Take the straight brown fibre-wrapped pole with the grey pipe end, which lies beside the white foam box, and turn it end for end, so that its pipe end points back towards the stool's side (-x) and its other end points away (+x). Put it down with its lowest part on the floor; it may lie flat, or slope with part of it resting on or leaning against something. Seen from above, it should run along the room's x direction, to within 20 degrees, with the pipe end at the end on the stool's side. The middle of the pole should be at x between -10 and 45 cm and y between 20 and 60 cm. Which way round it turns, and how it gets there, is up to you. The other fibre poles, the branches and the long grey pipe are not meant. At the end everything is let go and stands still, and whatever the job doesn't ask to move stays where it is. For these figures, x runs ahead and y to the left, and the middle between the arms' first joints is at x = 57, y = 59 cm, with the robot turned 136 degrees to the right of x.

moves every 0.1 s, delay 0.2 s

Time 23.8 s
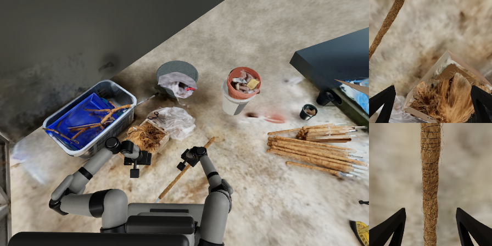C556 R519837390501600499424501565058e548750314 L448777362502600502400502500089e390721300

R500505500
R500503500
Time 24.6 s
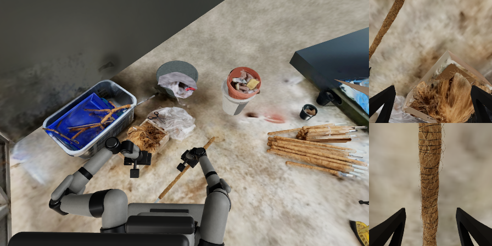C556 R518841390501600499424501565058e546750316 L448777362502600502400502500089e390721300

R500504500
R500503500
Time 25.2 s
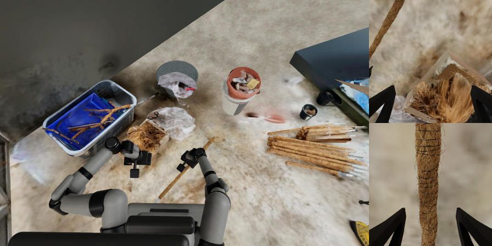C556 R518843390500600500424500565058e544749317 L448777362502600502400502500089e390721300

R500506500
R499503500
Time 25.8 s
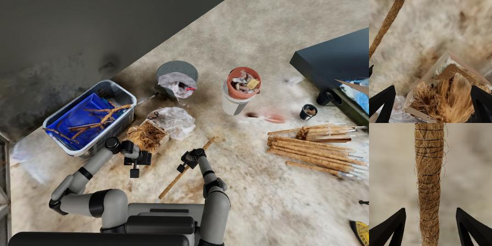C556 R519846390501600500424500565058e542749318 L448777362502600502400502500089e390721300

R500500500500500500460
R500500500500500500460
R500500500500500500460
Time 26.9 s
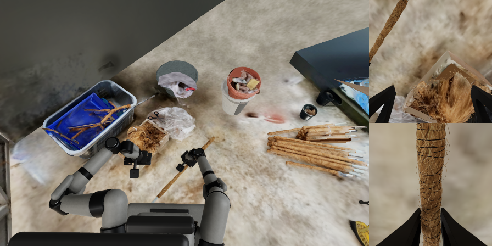C556 R515841391497600500428498569022e543750317 L448777362502600502400502500089e390721300

R516480498497508499490
R513479499498506500490
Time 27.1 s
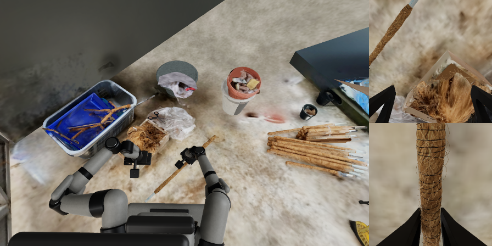C556 R517837392497600500432498573022e546751315 L448777362502600502400502500089e390721300

R510488499499503500490
R509497498
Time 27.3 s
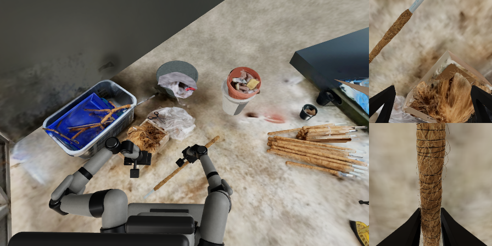C556 R518833392497600499434499575022e548751314 L448777362502600502400502500089e390721300

R508503497
R508503497
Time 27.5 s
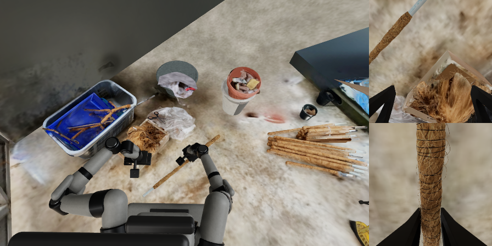C556 R518830393496600499435498576022e550751313 L448777362502600502400502500089e390721300

R507502498
R507502498
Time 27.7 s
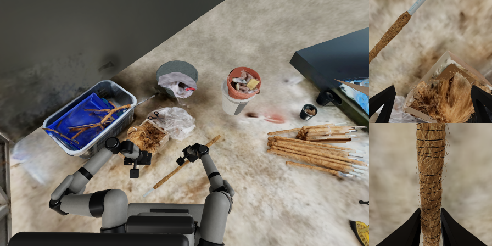C556 R519831392496600499435498576022e550751313 L448777362502600502400502500089e390721300

R505502499
R503501499
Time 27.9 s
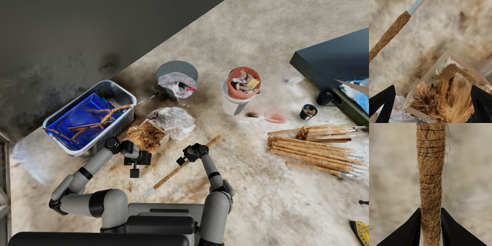C556 R520831392497600498435499576022e550751313 L448777362502600502400502500089e390721300

hold
hold
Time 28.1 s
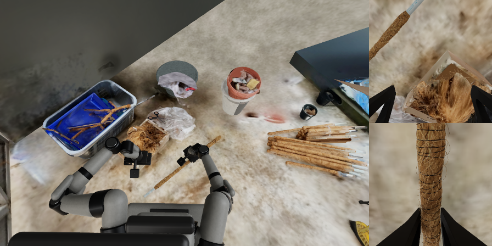C556 R520831392497600498435499576022e551751313 L448777362502600502400502500089e390721300

hold
hold
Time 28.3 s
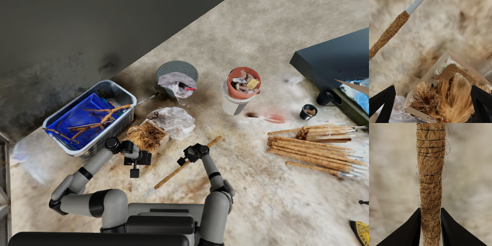C556 R520831392497600498435500576022e551751313 L448777362502600502400502500089e390721300

hold
R504493503499505501490
R508486505497510503490
R514477508497516504490
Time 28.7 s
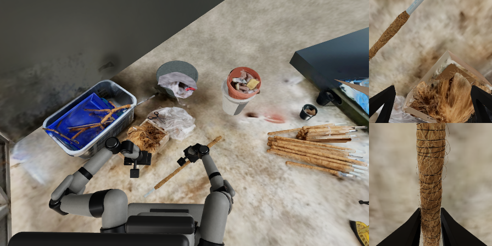C556 R520831392497600497436500577022e551751312 L448777362502600502400502500089e390721300

R517472510497520505490
R517473509498522506490
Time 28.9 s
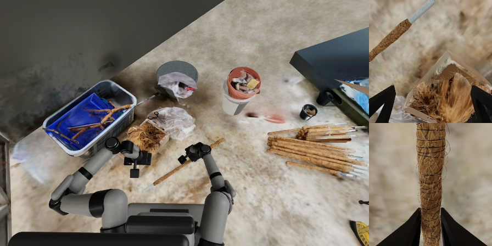C556 R523827393493600495447501585022e552751312 L448777362502600502400502500089e390721300

R516477508498522506490e514495497
R514483505498522505490e514494498
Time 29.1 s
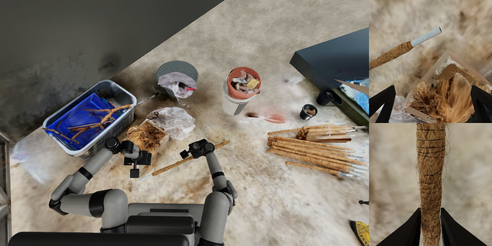C556 R526822395489599495457500590022e554752311 L448777362502600502400502500089e390721300

R517485507498522504490
R513485510500522504490
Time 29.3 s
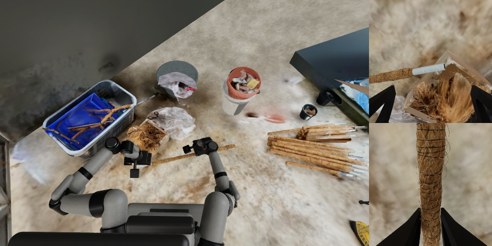C556 R530818396483598495477501597022e556751310 L448777362502600502400502500089e390721300

R513489509500523504490
R510493507500522505490e506498498
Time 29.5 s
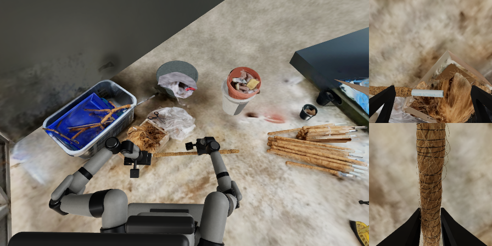C556 R534813399480598499494500600022e558751309 L448777362502600502400502500089e390721300

R510495507500522505490e506497499
R513493509502522503490
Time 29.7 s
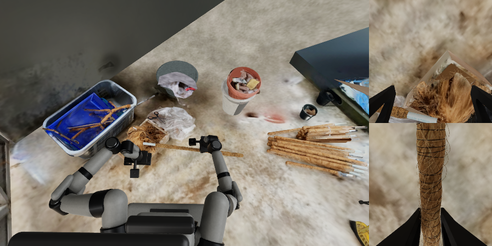C556 R536812399477597501507501600022e558751309 L448777362502600502400502500089e390721300

R514490512503523503490
R510493510503523503490
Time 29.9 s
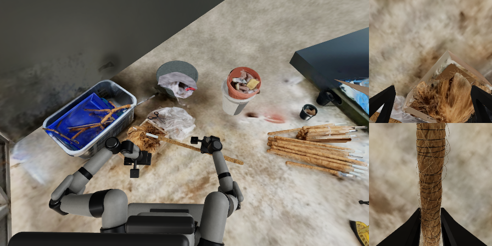C556 R538812400474597503522503597022e559751308 L448777362502600502400502500089e390721300

R506497507502523502490e496503500
R497498505502522502490e493504501
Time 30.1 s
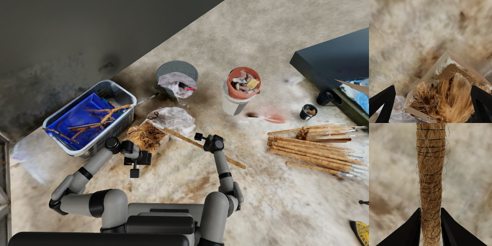C556 R543810402475596510539501592022e559752308 L448777362502600502400502500089e390721300

R496497505502522502490
R494496505502522501490
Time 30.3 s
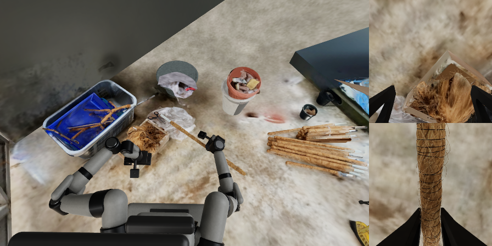C556 R546810402476596515555501584022e558753307 L448777362502600502400502500089e390721300

R494497504502523501490
R492499503502522501490
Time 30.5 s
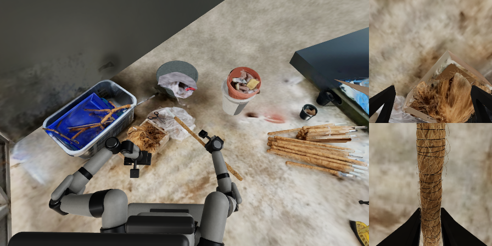C556 R546810403478596519568501574022e556754307 L448777362502600502400502500089e390721300

R492500502501522500490
R492499503501523500490
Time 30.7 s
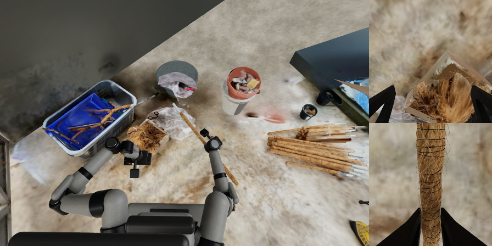C556 R546810403483596524581500558022e552755308 L448777362502600502400502500089e390721300

R493500503501523501490
R493501502501523501490
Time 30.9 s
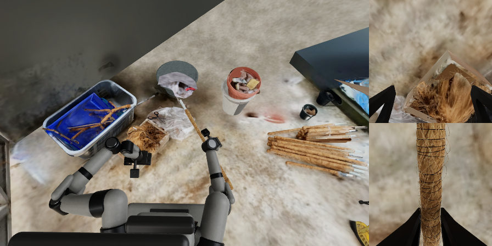C556 R546810403487596527590500544022e547757309 L448777362502600502400502500089e390721300

R491502501501523500490
R489504500500523501490
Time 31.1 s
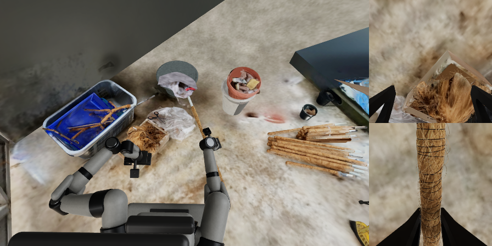C556 R547809404493595530596499528022e541758310 L448777362502600502400502500089e390721300

R488503500500523502490
R487504499500522502490
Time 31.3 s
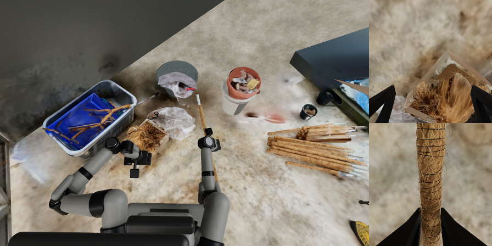C556 R547810403497595530599498515022e535758312 L448777362502600502400502500089e390721300

R483505498499522502490e439480514
R478510495497521504490e443471517
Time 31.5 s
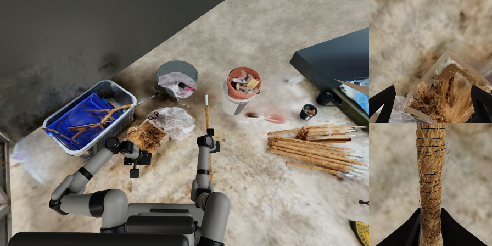C556 R548812402503595530600499493022e523756314 L448777362502600502400502500089e390721300

R472511493496521507490
R470509497497520508490
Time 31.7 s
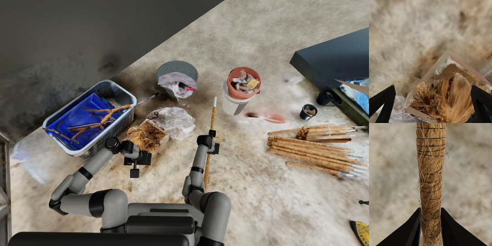C556 R547816399508596525597499475022e514752317 L448777362502600502400502500089e390721300

R473508499497520508490
R480512496497519509490
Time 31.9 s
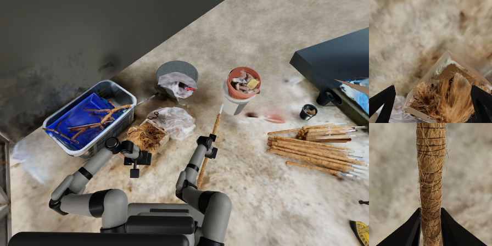C556 R544820395506598520591502460022e507746320 L448777362502600502400502500089e390721300

R489515491498518509490
R505519482498516508490
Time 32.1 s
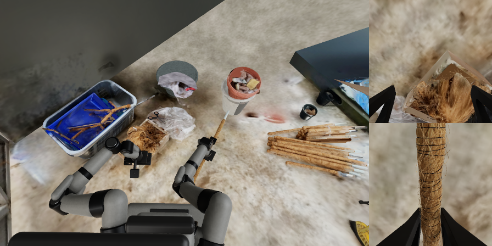C556 R541823394503598517586506449022e506741323 L448777362502600502400502500089e390721300

R515523474497515508490
R518524475497512506490
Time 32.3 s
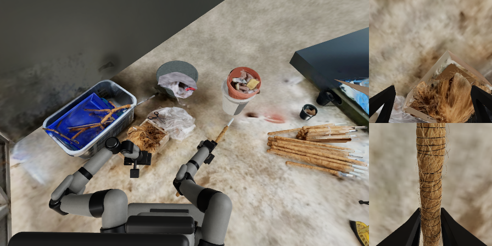C556 R539828390497599515576512436022e507740324 L448777362502600502400502500089e390721300

R520524477498509503490
R511521485499505502490
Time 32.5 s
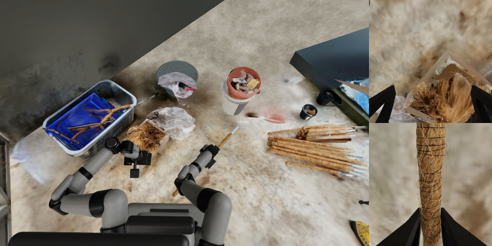C556 R541832385493599514570515431022e509740323 L448777362502600502400502500089e390721300

R505520491499504501490
R503517495
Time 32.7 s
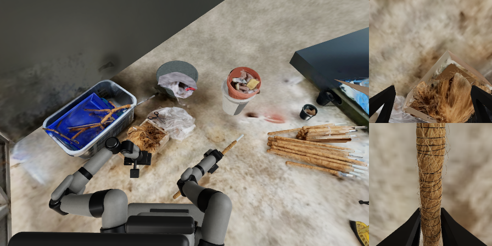C556 R545837380491599513566515426022e511742323 L448777362502600502400502500089e390721300

R504513496499501500490
R505507499
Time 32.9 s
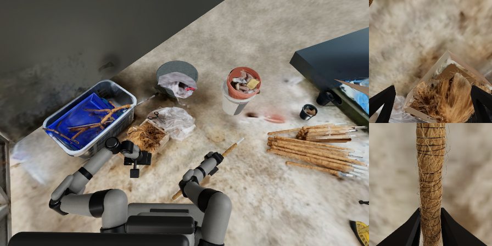C556 R544841379490599512564516425022e513744322 L448777362502600502400502500089e390721300

R504505500
R502502502e504494504
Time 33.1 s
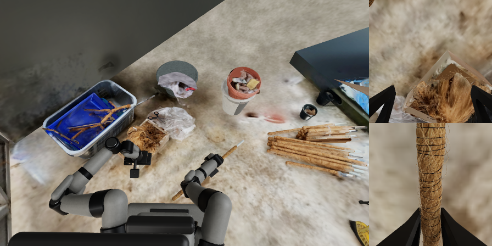C556 R545844377489599512563516424022e515745322 L448777362502600502400502500089e390721300

Re503494504
R501497504
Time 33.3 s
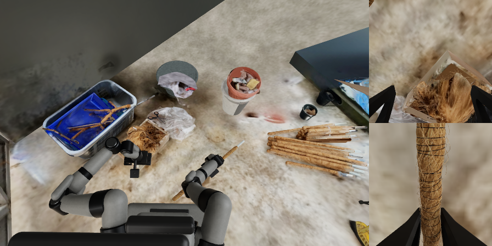C556 R546845377490599512563516424022e516744322 L448777362502600502400502500089e390721300

R502498502
R502498502
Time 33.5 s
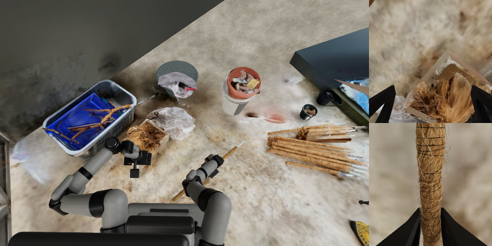C556 R546845377490599512563515424022e516744323 L448777362502600502400502500089e390721300

R501498502
R500499502
R500499502
R500499502
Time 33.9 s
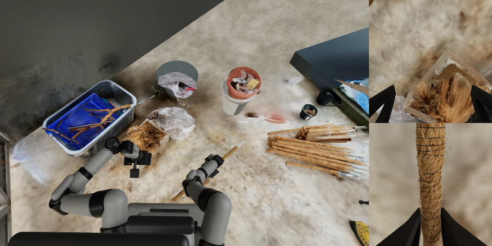C556 R546845377490599511563515424022e516744323 L448777362502600502400502500089e390721300

hold
hold
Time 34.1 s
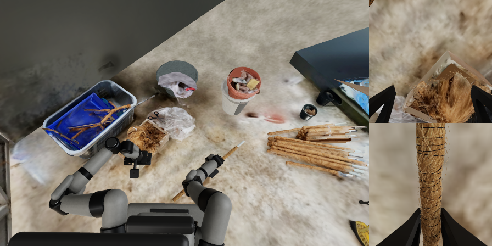C556 R546845377490599512563515424022e516743323 L448777362502600502400502500089e390721300

hold
R500499500500500500540
R500499500500501500540
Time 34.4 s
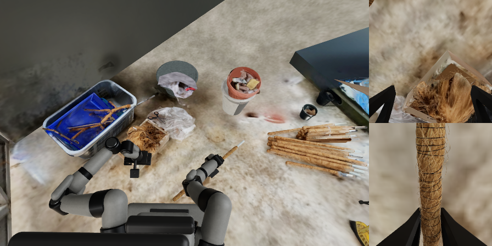C556 R546845377490599512563515424022e516743323 L448777362502600502400502500089e390721300

R499497500499500500540
R499496499499500500540
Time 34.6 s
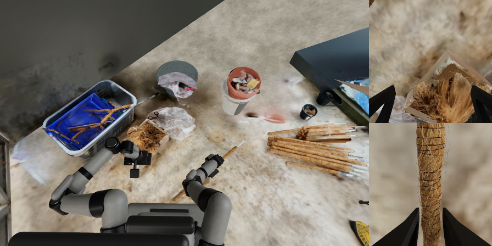C556 R546845378490599512563516424047e516743323 L448777362502600502400502500089e390721300

R499489499500500500528
R499483497500500500516
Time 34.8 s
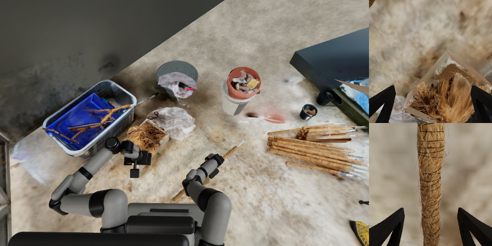C556 R547844378491599512563515424074e516743323 L448777362502600502400502500089e390721300

R494474498e479486503
R490468496500498503500e476483504
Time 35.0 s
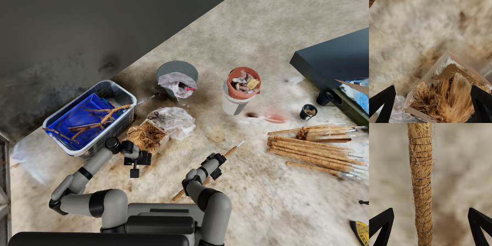C556 R550841377494599512563513424087e515742323 L448777362502600502400502500089e390721300

R496463500501493502500
R505463502502489500500
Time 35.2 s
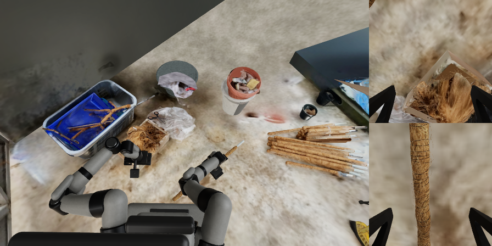C556 R550834375492599511564513424088e510740324 L448777362502600502400502500089e390721300

R506473500502487499500
R507486493501487500500
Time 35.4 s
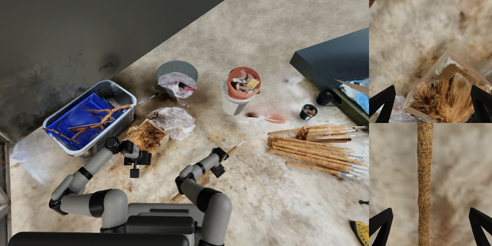C556 R553824379494599514571514431088e508739324 L448777362502600502400502500089e390721300

R501498491499492501500
R496504492
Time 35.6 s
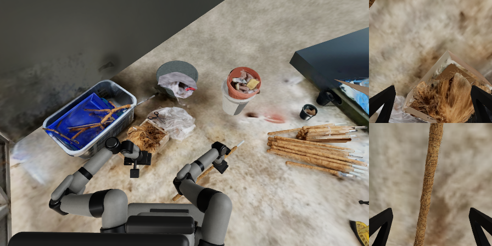C556 R556819379494599515578514439088e506739323 L448777362502600502400502500089e390721300

R495504495
R495503496
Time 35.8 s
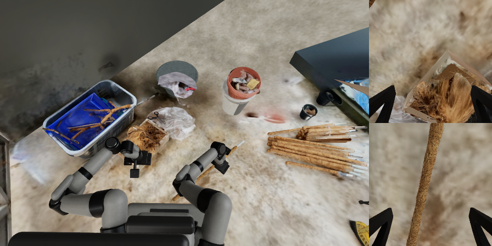C556 R556820378493599514579514440088e506740323 L448777362502600502400502500089e390721300

R495502497
R495502497
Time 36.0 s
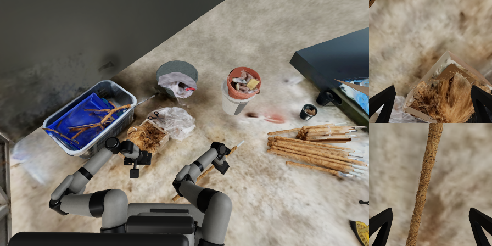C556 R556820377493599514579514440088e506740323 L448777362502600502400502500089e390721300

R496502497
R497502498
R498501499
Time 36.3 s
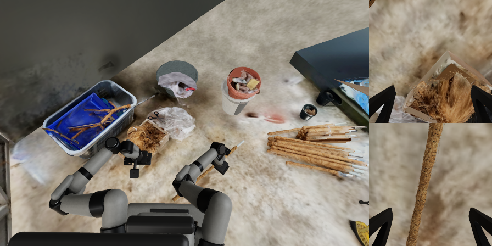C556 R555820377492599513579514440088e506740323 L448777362502600502400502500089e390721300

hold
hold
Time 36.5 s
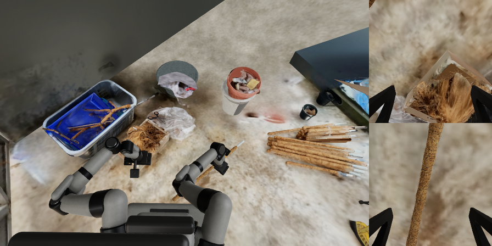C556 R555821377492599513578514440088e506740323 L448777362502600502400502500089e390721300

hold
hold
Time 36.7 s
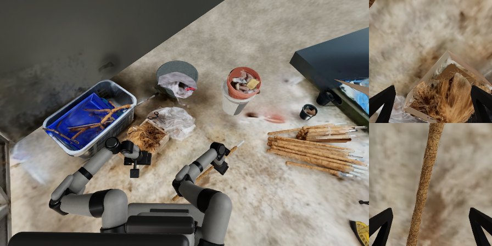C556 R555821377492599513578514440088e506740323 L448777362502600502400502500089e390721300

hold
hold
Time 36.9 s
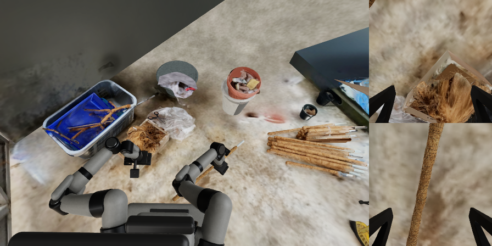C556 R555821377492599513578514440088e506740323 L448777362502600502400502500089e390721300

hold
hold
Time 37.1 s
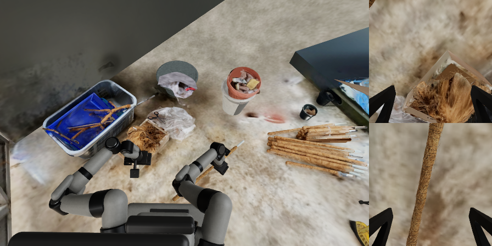C556 R555821377492599513578514440088e506740323 L448777362502600502400502500089e390721300

hold
hold
